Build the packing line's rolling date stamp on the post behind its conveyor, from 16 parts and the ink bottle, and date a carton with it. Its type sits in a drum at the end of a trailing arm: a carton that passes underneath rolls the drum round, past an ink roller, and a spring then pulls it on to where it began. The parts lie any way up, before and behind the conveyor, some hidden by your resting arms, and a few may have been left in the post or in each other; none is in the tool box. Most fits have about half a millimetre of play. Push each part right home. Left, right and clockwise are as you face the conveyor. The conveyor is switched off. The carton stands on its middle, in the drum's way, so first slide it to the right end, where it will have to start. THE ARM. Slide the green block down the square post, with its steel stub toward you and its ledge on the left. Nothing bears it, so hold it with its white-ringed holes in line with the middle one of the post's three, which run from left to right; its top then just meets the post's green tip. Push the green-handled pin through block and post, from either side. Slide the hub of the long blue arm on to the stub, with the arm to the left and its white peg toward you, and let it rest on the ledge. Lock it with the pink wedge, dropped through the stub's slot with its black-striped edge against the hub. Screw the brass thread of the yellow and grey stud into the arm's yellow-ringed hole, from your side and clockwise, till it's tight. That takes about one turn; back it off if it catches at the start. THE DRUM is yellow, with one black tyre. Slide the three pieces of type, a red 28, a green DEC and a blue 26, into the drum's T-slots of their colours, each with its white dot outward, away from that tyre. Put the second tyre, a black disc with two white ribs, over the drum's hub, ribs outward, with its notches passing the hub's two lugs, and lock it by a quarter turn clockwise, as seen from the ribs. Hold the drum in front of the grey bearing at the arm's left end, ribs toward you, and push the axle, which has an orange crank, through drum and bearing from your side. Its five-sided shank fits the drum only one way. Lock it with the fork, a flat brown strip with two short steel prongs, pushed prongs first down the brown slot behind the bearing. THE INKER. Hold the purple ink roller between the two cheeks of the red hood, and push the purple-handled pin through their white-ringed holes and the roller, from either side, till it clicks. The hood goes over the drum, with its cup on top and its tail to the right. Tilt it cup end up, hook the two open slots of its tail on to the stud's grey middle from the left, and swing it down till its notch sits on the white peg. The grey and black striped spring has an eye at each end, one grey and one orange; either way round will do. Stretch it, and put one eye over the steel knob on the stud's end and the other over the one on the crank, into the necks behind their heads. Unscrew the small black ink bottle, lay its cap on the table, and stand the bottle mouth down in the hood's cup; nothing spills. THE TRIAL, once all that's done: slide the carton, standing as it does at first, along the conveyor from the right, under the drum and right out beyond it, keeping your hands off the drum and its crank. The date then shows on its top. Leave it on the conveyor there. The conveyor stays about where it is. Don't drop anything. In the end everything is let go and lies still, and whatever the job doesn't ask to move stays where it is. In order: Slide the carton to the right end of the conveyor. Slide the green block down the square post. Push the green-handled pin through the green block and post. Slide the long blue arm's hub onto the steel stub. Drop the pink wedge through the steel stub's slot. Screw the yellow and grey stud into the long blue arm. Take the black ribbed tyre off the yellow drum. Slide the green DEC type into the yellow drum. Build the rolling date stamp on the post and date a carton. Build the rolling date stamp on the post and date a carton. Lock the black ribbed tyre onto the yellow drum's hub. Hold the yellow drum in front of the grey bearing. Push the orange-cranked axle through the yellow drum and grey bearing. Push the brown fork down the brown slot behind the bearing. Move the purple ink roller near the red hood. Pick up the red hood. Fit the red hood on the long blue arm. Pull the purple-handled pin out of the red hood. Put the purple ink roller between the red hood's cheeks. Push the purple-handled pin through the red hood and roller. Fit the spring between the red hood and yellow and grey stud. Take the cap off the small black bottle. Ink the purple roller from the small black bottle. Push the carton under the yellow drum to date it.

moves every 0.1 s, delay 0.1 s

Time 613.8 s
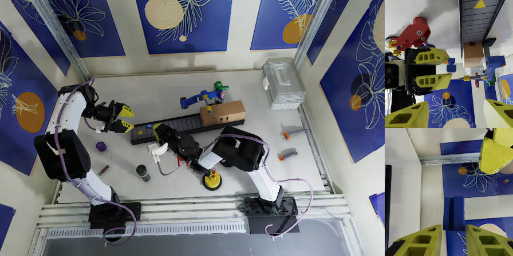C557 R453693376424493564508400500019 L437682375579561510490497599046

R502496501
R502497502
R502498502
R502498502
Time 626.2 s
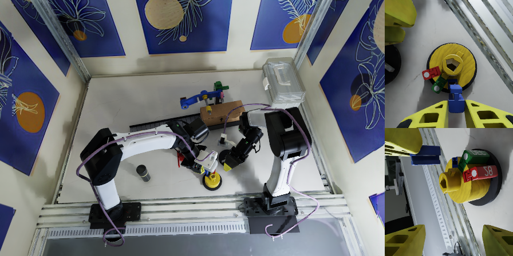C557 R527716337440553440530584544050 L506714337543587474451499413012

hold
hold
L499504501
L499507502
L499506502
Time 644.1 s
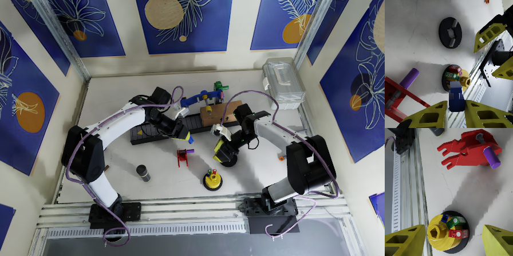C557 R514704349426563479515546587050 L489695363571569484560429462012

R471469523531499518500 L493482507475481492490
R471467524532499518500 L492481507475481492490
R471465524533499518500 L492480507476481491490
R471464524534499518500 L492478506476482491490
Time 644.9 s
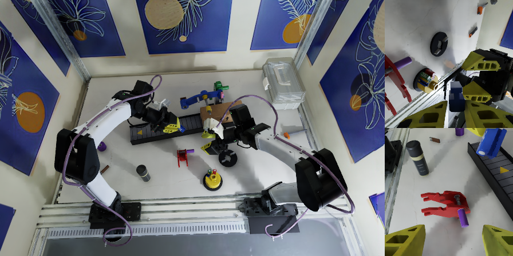C557 R502695358412548504508506600050 L480687370582556492557420517012

R474453524538502519500 L489481505474484489490
R475451523538502519500 L489479505474484489490
R476451522538502519500 L489479504474485488490
R482458518530502516500 L494484501480490490490
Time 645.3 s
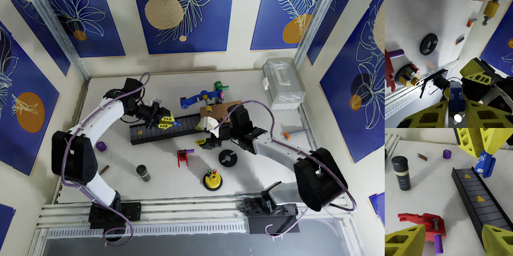C557 R495688363407534515508480598050 L475682374587550497546423544012

R483463515528502515500 L494485500481491490490
R485465513527502514500 L494486500482492490490
R484465511527501513500 L493486501483492490490
R489469508522501511500 L495489499487494492490
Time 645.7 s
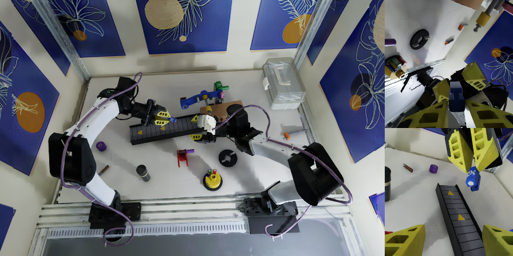C557 R491683368405522520512464593050 L472679376589545500536428560012

R487465509526502513500 L494487500484493491490
R484461511531502515500 L490485501480491489490
R486466509527502513500 L492487501483493490490
R491468505522502511500 L496491499488496492490
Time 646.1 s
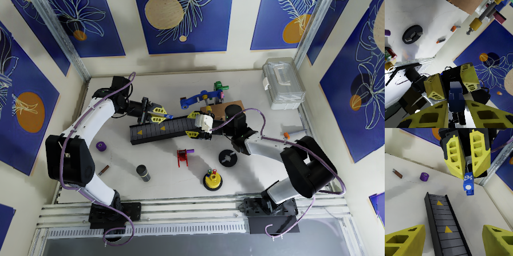C557 R487681370403513522514454588050 L469676377591541504526435571012

R496467502518502509500 L502493495492500493490
R497470500516501508500 L503494495494501494490
R497474499514501507500 L503495495495501494490
R497474499513501507500 L503495495496501494490
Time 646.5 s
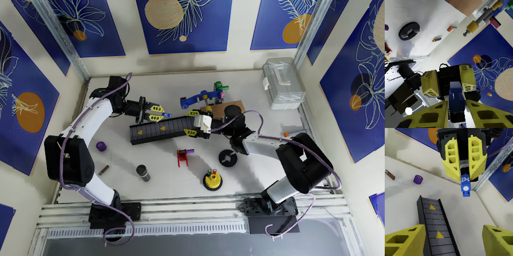C557 R486679372403509523516448584050 L468675378592539505522438576012

R498477499512501507500 L502496496497501495490
R499480500510501506500 L502499497498501497490
R500485500507501504500 L501501497
R501490499504501503500 L500503498
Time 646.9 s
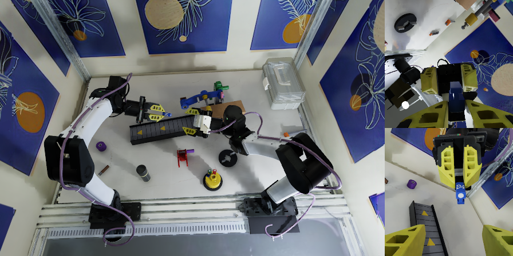C557 R486675372403503525518442580050 L468673377594535503520439577012

R501494499 L500503499
R501497499 L500502500
R501499499
hold
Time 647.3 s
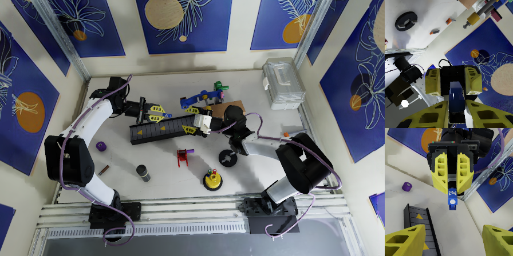C557 R485673372403500525520440578050 L468674376594534502520440578012

hold
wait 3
R490499502
R482500505
R480500506500499500500
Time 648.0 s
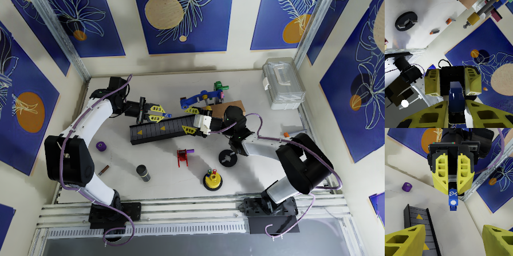C557 R485673371403500525520440578050 L468674376594534502520440578012

R479500512
R481500514
R481499513
R483498512
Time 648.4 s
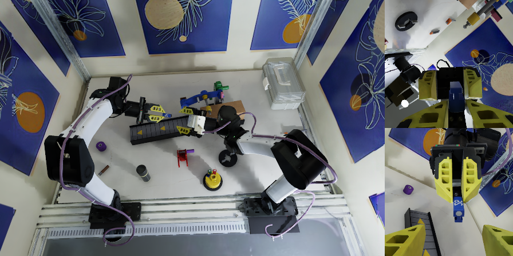C557 R480673371403500524519440578050 L468674376594534502520440578012

R488499511
R489500511
R488501510
R486501510
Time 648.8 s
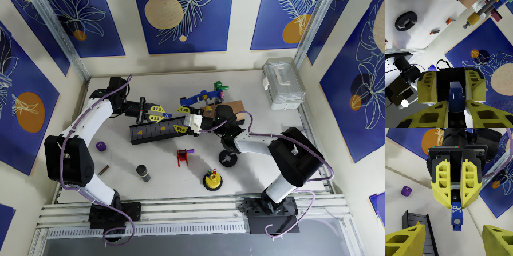C557 R477672372403500524519440578050 L468674376594534502520440578012

R485501510
R488501510
R490501509
R493501508
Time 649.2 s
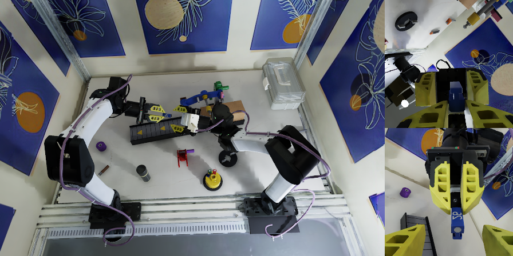C557 R474672373403500524519440578050 L468674376594534502520440578012

R493502508
R494502508
R494502508
R495501506
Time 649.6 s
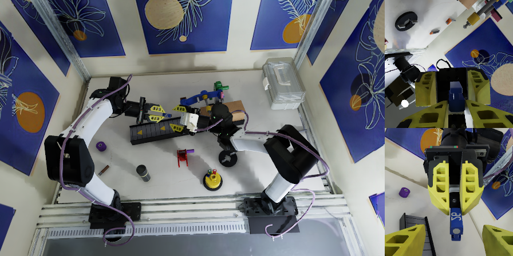C557 R474672374403500524519440578050 L468674376594534502520440578012

R497501503
hold
hold
hold
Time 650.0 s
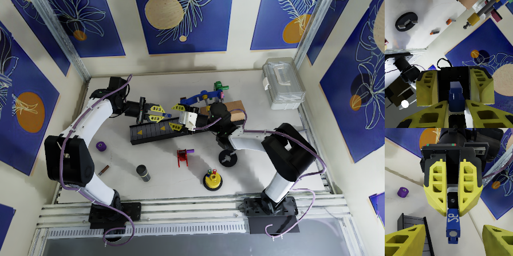C557 R473672375403500524520440578050 L468674376594535502520440578012

hold
hold
hold
R500500500500500500460
R500500500500500500460
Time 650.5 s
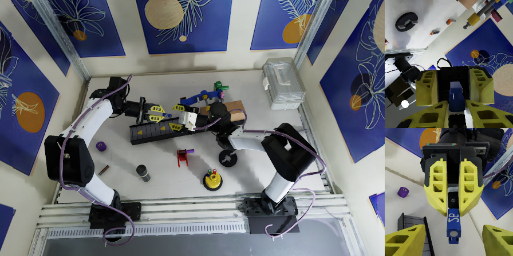C557 R473673375403500524519440578041 L468674376594535502520440578012

R500500500499500500474
R500500500499500500493
R500500500500500500494
R500500500500500500494
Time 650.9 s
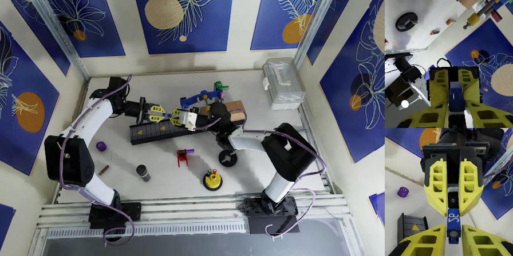C557 R473673375403500524520440578012 L468674377594535502520440578012

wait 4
L500500500500500500516
L500500500500500500516
L500500500500500500513
hold
hold
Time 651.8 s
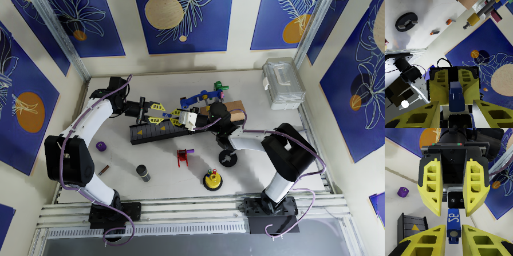C557 R473673375403500524520440578012 L468674377594535502520440578027

hold
L490496500
L480493500
L473487494503501502500
L472482488505502504500
R505505494495503495490 L491488474508505508524
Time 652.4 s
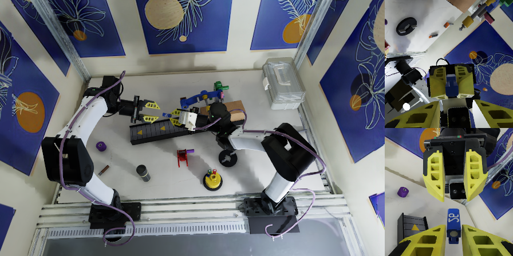C557 R473673375403500524520440578012 L462671377593536506520437575027

R510511489489506490490 L508494463511506512524
R514515483485509485490 L519499457515506515513
R519514480484511483490 L523503456517506517500
R521520480482512481490 L521511467518503518500
